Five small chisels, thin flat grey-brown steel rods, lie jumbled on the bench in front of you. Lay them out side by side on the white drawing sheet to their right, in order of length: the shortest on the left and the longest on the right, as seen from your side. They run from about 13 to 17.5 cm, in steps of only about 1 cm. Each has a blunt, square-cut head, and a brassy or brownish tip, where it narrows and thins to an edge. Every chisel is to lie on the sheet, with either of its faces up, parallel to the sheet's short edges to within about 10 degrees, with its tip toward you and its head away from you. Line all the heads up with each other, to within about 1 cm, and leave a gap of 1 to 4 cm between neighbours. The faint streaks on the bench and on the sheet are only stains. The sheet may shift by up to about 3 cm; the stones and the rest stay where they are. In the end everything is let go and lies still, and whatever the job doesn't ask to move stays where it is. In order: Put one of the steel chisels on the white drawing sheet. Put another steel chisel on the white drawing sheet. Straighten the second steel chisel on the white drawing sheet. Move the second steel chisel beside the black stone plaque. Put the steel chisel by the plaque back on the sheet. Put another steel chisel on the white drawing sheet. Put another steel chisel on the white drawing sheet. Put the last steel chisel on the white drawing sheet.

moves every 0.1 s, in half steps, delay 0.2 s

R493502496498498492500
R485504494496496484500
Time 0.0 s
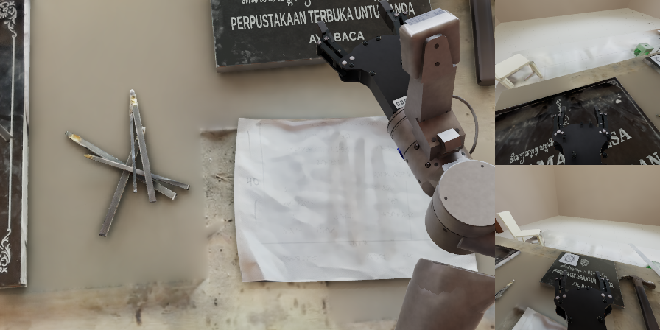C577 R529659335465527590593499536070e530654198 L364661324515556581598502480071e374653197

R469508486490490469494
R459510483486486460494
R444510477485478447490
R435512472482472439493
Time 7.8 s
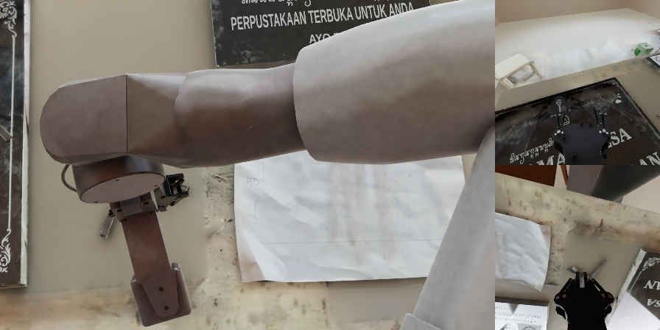C577 R471681281500600499403500477009e543576280 L364661324515556581598502480071e374653197

R550496518501562498492
R564498521500578500492
R573498526500588500492
R579500527500596500492
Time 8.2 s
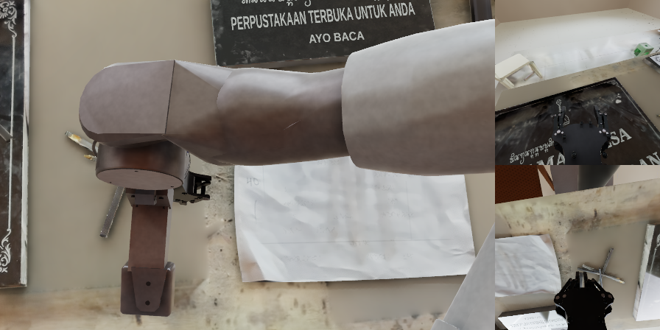C577 R479680285500600500401500516009e551577276 L364661324515556581598502480071e374653197

R578502525500598500492
R577502526499598502492
R576500528499598502492
R578500529500600500492
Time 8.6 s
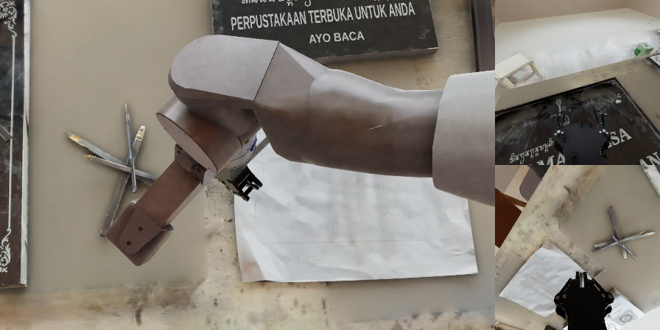C577 R495680290501600500434501575009e564579267 L364661324515556581598502480071e374653197

R578500529500600500492
R578502529500598500492
R578502529502598501492
R579502527499600502492
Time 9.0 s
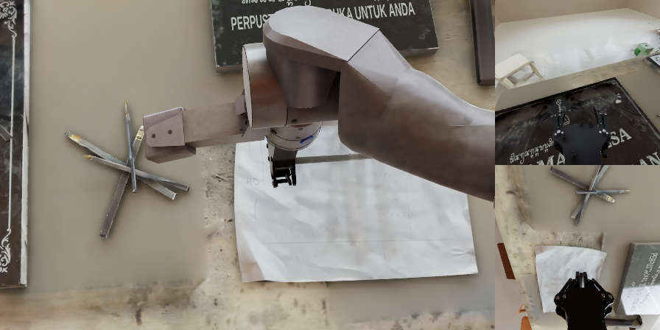C577 R510680296501600500501500600009e573584257 L364661324515556581598502480071e374653197

R580502526499600502492
R588502532501604498492
R601502538500618496492e514478476
R611512537499626495492e513488478
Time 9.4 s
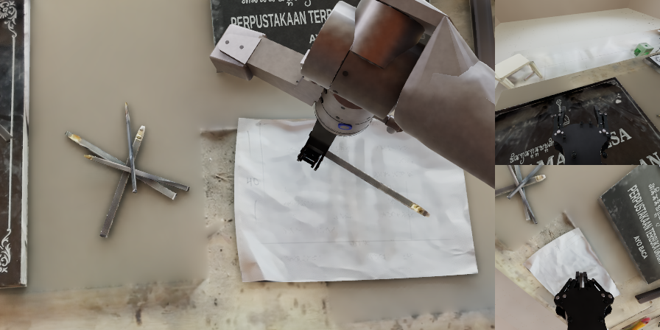C577 R522681301498600500557502582009e578586250 L364661324515556581598502480071e374653197

R617522533498632496492e511494481
R610540525496618495492e506500490
R599554516494602494492
R567556504494560494492
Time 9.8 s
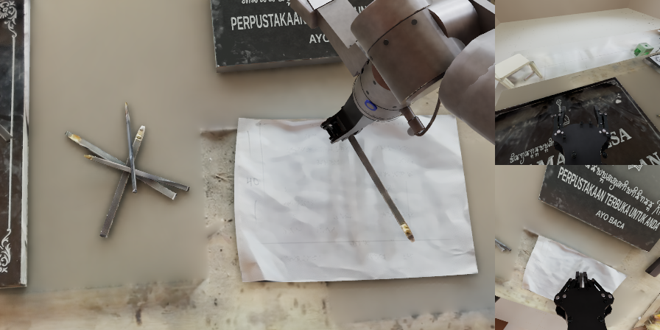C577 R533683307497600502591502541009e579584248 L364661324515556581598502480071e374653197

R527550497496518495492
R501526498
R503510499
hold
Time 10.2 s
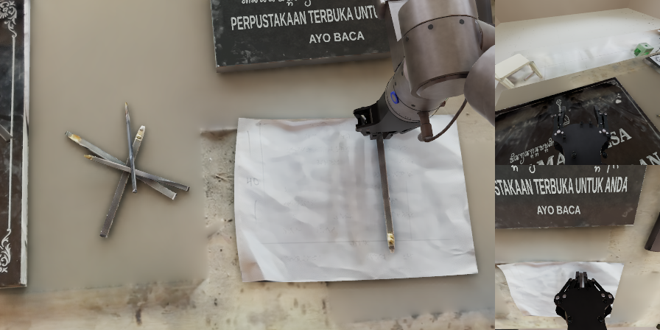C577 R544692308500600500600500506009e578586249 L364661324515556581598502480071e374653197

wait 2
R500506500
R500510500
R500506500502500501514
R500502500500500500513
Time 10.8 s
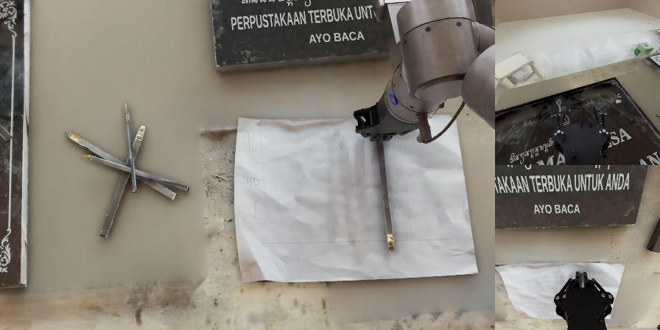C577 R544693308500600500600500506009e578586249 L364661324515556581598502480071e374653197

R501490498500500500511
R500482500
R495466501500494500500
R489452503500488500500
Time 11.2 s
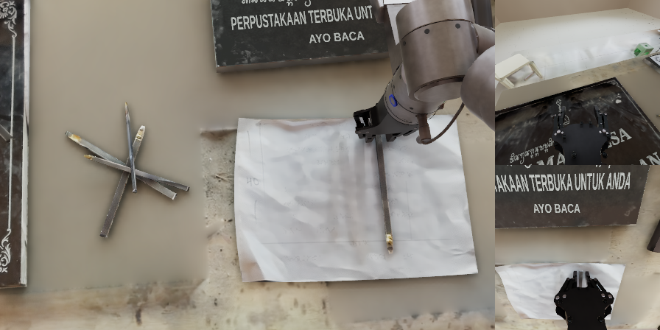C577 R544692308500600500600500506021e578586249 L364661324515556581598502480071e374653197

R465448508502466501500
R447452508503446502500
R423466509501424503500
R413478510501412503500
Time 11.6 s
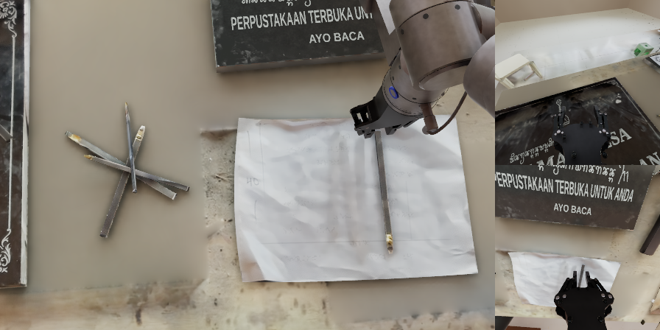C577 R540684308501600499597499523021e578584249 L364661324515556581598502480071e374653197

R406492506499406502500
R402498501498400499500e445448567
R397498502499390497500e430432577
R403494504500386496500e424436571
